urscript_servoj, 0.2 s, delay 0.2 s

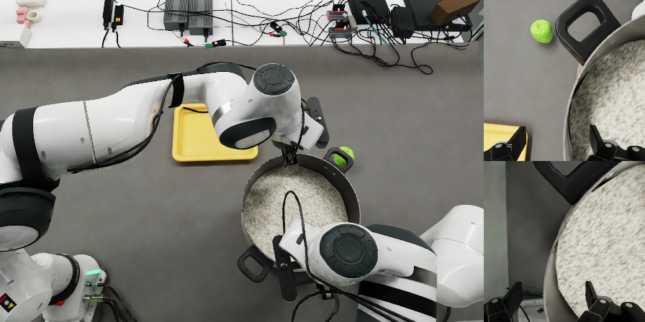R joints 50 -39 34 -142 19 100 -23, -12 -183 315, 0 -12 -99, 99 11 -1, 76. L joints -43 24 -27 -87 9 123 13, 288 -155 314, 3 -25 -97, -99 -11 0, 76. Camera -50 11 1052, 40 -4 -92, -4 -100 2
servoj([0.8690, -0.6780, 0.5971, -2.4756, 0.3345, 1.7410, -0.4061]) # right
rq_move(37) # right
servoj([-0.7564, 0.4250, -0.4731, -1.5203, 0.1590, 2.1481, 0.2191]) # left
rq_move(38) # left

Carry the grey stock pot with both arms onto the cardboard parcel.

servoj([0.8444, -0.6523, 0.5777, -2.2766, 0.2912, 1.5767, -0.3687]) # right
rq_move(39) # right
servoj([-0.7137, 0.3047, -0.5079, -1.4952, 0.1030, 1.9965, 0.2446]) # left
